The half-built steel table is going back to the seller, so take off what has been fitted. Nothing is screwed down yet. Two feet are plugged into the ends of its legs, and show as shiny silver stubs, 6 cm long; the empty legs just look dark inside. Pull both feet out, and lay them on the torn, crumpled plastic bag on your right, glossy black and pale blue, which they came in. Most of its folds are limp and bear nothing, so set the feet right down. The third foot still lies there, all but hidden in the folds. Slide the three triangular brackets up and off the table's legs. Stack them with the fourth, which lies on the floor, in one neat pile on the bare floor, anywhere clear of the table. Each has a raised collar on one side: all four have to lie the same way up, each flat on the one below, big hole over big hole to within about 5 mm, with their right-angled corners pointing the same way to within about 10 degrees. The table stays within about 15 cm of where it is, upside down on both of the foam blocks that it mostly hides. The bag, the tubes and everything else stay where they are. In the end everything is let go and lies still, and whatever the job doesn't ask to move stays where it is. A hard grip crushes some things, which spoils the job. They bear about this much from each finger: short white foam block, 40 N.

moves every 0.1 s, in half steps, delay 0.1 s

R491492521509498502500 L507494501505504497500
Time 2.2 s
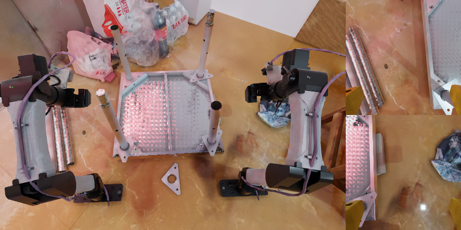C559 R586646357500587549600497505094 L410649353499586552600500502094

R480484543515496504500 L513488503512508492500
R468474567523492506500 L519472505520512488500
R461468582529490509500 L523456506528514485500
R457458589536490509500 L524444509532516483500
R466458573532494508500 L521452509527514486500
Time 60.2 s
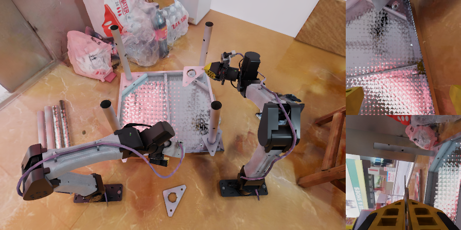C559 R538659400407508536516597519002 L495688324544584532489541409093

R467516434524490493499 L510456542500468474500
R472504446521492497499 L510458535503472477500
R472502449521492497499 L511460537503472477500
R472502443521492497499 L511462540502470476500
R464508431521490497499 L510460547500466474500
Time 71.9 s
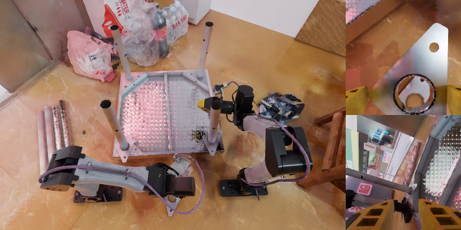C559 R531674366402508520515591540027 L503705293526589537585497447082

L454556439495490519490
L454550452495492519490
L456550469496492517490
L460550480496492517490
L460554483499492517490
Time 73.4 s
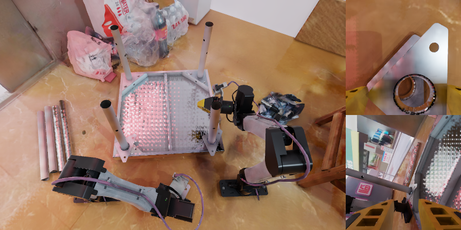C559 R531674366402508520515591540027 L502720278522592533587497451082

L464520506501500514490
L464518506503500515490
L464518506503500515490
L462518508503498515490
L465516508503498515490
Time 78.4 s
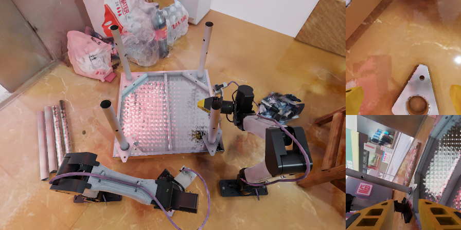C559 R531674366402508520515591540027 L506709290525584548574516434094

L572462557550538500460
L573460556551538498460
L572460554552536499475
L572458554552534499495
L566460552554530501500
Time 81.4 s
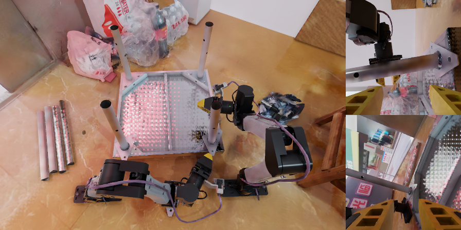C559 R531674366402508520515591540027 L535689315554499584500600501050

hold
hold
hold
hold
hold
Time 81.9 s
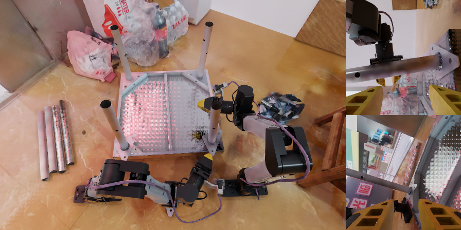C559 R531674366402508520515591540027 L535689314555499584501600501050

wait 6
L505522504
L506542508
L512566510
L515570513
L516554516499500489500
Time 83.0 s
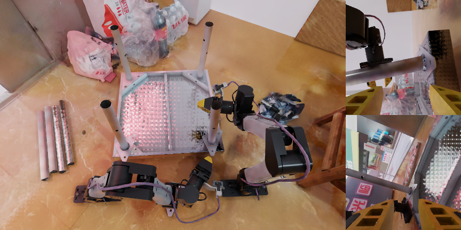C559 R531674366402508520515591540027 L536701314556502583494600501050

L519534524497498485500
L521514528498498483500
L522502526498498483500
L521494528500498484500
L518490528500498487500
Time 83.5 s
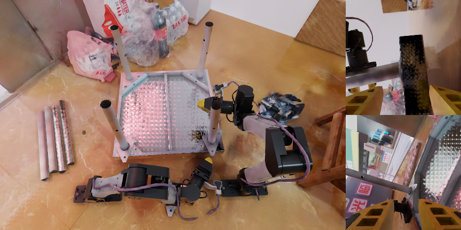C559 R531674366402508520515591540027 L539710318555501583497600501050

L517484527499500489500
L515484526499500492500
L513486519499500492500
L514486517501500493500
L514490517
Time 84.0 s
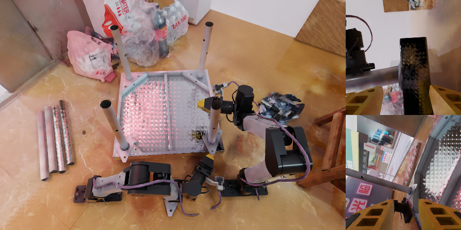C559 R531674366402508520515591540027 L541709321556500583499600500050

L513492521
L512492520
L509490515
L507492511
L505494507
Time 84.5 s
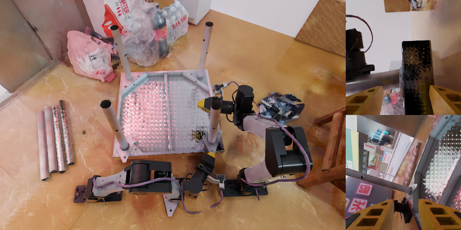C559 R531674366402508520515591540027 L542709323556499583501600500050

L504494508
L504494508
L504494508
L501496506
hold
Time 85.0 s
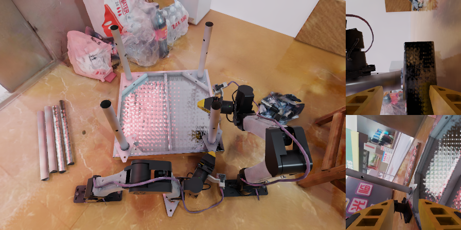C559 R531674366402508520515591540027 L543708324555499583502600501050

hold
hold
L500500500500500500460
L500500500500500500460
L500500500500500500469
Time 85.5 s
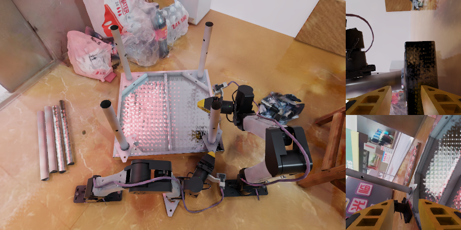C559 R531674366402508520515591540027 L543708324555499583501600501011

L500500500500500500489
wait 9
L497480497500500500499
L493458496501500496499
L485416496504500493499
L479372493506502487499
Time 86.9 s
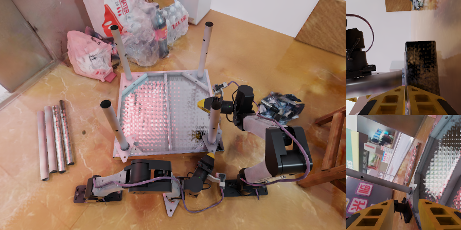C559 R531674366402508520515591540027 L543707324556499583500600501002

L478332492508502478499
L482352493508498475499
L482356493508498475499
L479364493508500481499
L476344491509502479499
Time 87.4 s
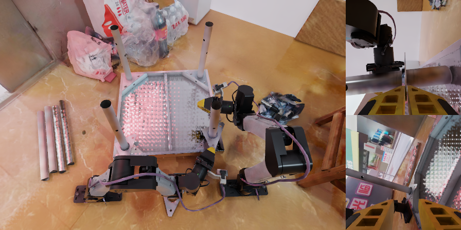C559 R531674366402508520515591540027 L540687324556493583505600505002

L472318490509502474499
L476356491506502477499
L476364491507502479499
L479368491508502484499
L476346491510502482499
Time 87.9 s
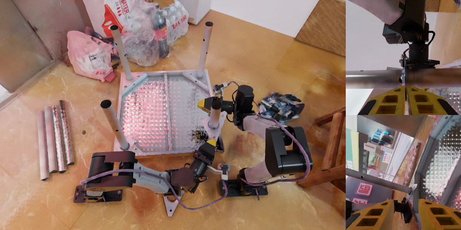C559 R531674366402508520515591540027 L537666323556485582514599508002

L479360491508502478499
L476356491508502475499
L476362491508504478499
L481392492507504485499
L484410492506504484499
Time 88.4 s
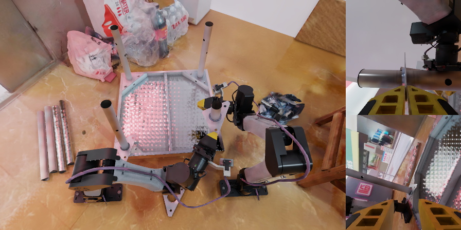C559 R531674366402508520515591540027 L535649322555479581519597512002

L485432493504504485499
L489448494503502487499
L489452494503502487499
L489452494503502487499
L489452494503502487499
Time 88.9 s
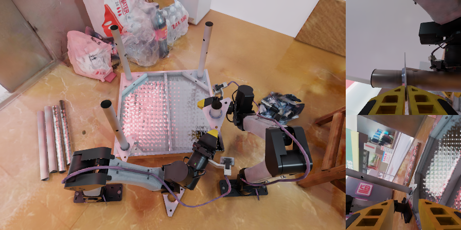C559 R531674366402508520515591540027 L534644322555478581521597513002

L489456494502504488499
L493468496500504490499
L494486498499502494499
L500504500
L502510501
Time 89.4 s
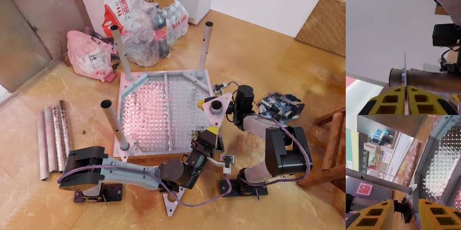C559 R531674366402508520515591540027 L533637321555473579526595514002

L502510501
L502510501
L502510501
L502510501
L502510501
L502510501
L502510501
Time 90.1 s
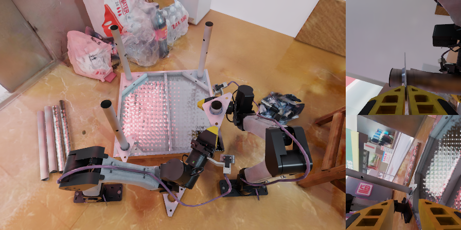C559 R531674366402508520515591540027 L533637321555473579527595513002

L502510501
L502510501
L502510501
L502508501
L500508500
L500506500
L500504500
L500504500
R496476507508498499500 L497482497498500506499
R494454516516498500500 L494462498494500511499
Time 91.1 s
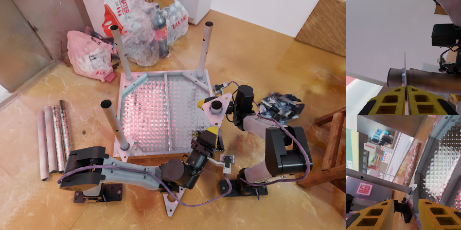C559 R531674366402508520515591540027 L533638321554474580526596513002

R487406525530500501500 L482420500489500514499
R483368530541500503500 L466370500485500511499
R482344519546502507500 L437348510488502493499
R481330505546504510500 L413362521492502481499
R482328488542506512540 L395400533502502473499
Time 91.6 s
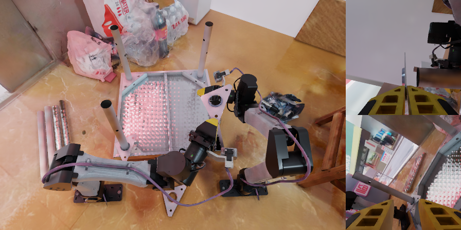C559 R528655371402501521513581557027 L526619322554479581527596507002

R482326478540508515540 L392416540507502467499
R485326464534510518540 L391414532515504460499
R487326453530512520528 L387392521520506451499
R491330438525512526520 L390364505526508444499
R495332431520512529506 L393350495530510442499
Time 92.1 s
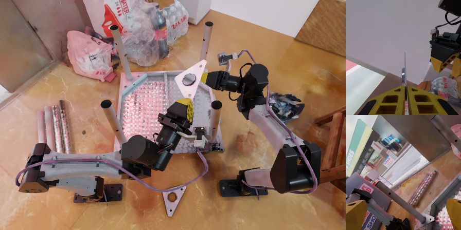C559 R525626365404488523509568573093 L506606330546464581547588512002

R498340421515510536500 L416344480535512446499
R500342415512508539500 L436340468536514450499
R504346407507506545500 L471338450538520451499
R508348400505504548500 L496344439539524452499
R511362408503502547500 L526382434535526464499
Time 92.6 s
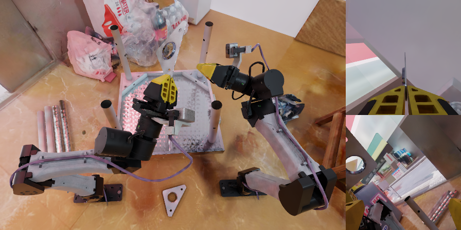C559 R522604351408470523499564577094 L497582327535440572572566520002

R514378421503500544500 L545418430529528475499
R516392433500500541500 L550436430525526479499
R515418453499502533500 L533448447518520484499
R514418452499500533500 L521454455516516487499
R515410445503498534500 L515462460513514487499
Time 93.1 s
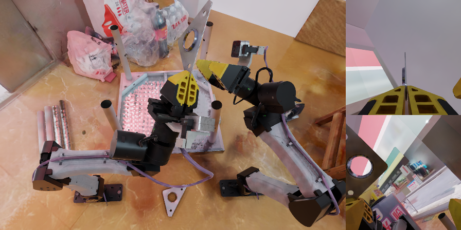C559 R521588338415451520484561578094 L508570317534426558585551515002

R513406438505496535500 L515464460511514486499
R517414444504498532500 L516470464510512490499
R518422453505502528500 L513478475508510496499
R518432463504502524500 L504480485508506499499
R515438466505504519500 L496478489508504499499
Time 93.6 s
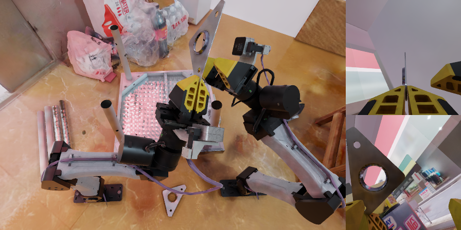C559 R519577329422439516471557577094 L511568312533423554588545511002

R513450475504504517500 L496478489508502499499
R508460484503504513500 L496480489507502501499
R505470488501504511500 L498480490506502502499
R505470488501502508500 L501484493
R507470485502502510500 L501490496
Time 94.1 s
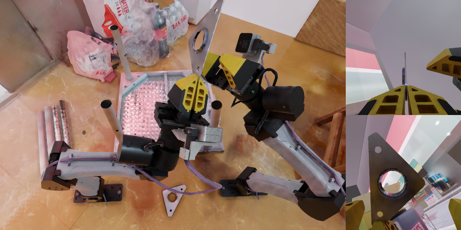C559 R518571325427433513466552578094 L511566311532421552589543511002

R510466485502502510500 L503496497
R508470484501502508500
R509476489502502507500
R509482492501504506500 L494496501
R509486495 L492496501
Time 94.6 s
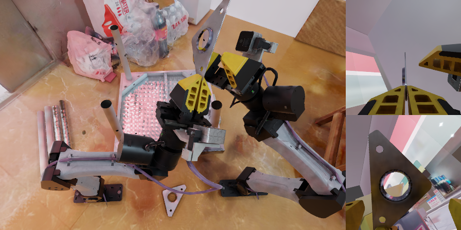C559 R518568323429431512465550579094 L512566311534421551588546511002

R509486495 L492496501
R509486495 L492496501
R508486494 L492496501
R508488494 L493498502
R507492495 L496498502
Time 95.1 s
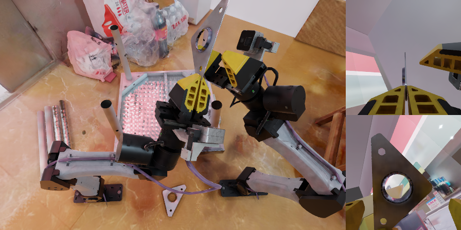C559 R518566323430430513465550579094 L511565311534421551588545511002

R504498498
R503498497
R504498495
R504498495
R504498495
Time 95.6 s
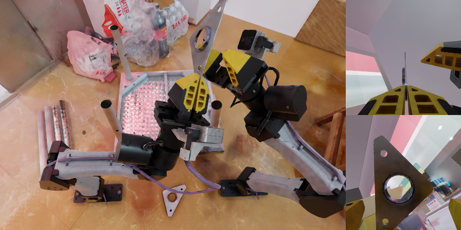C559 R519566323430430514465550579094 L511565311534421551588545511002

hold
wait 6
R493496502
R486490504
R475480508498498499500
R464478515496498499500
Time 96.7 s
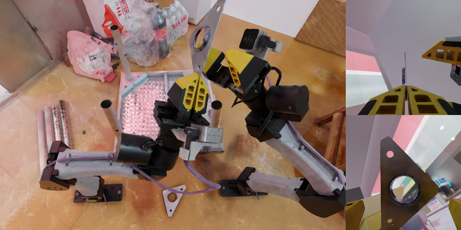C559 R519564322431429512464549580094 L511565311534421551589545511002

R465484520494498498500
R468492523494500498500
R478500521494502498500
R486504514
R490506510 L506504499
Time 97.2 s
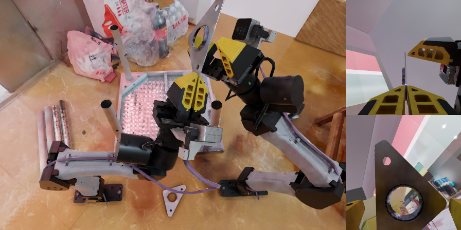C559 R514561323431428512462549578094 L510565311533421552589544511002

R491506511 L506504499
R491506511 L506504499
R491506511 L506504499
R492506509 L506504499
R494504508 L506504499
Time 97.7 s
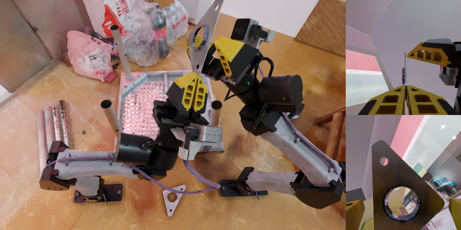C559 R514561324431429513463550578094 L510565311533421552589544511002

R497502503 L506504499
L506504499
L504504498
L503504500
L503504500
L503504500
L503504500
L503504500
hold
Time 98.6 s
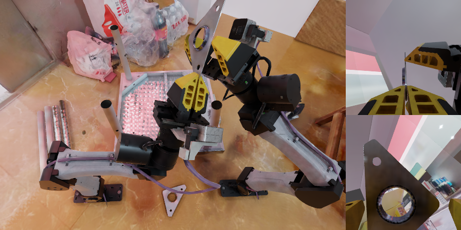C559 R513561325430429514464551578094 L511565311533421552589545511002

hold
hold
hold
R501498498500500500460
R501498498500500500460
R500500500500500500460
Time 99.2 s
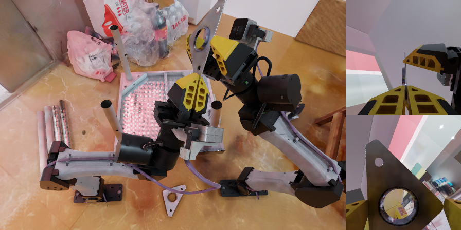C559 R513561325431429514463551578082 L511566311534421552589545511002

R500500500500500500460
R500500500500500500460
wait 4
L501498498501502498526
L500498497501502498526
L500498500501500498519
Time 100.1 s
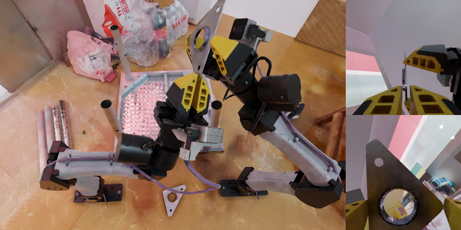C559 R513561325430429514464551578082 L511565311534421551589545511017

hold
L499502504
hold
hold
L500502503
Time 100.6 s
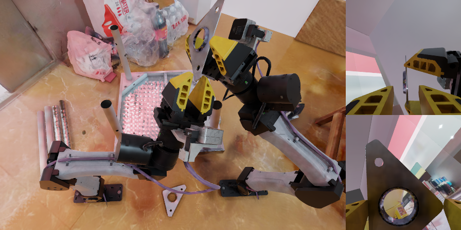C559 R513562325430430514464551578082 L511565310534420550589544511027

R497490510501500496490 L494522492
R491480524504502493490 L487540479
R463490532505502481490 L483548473
R435514537503504471490 L471534476
R425532534501504467490 L459512487498496493500
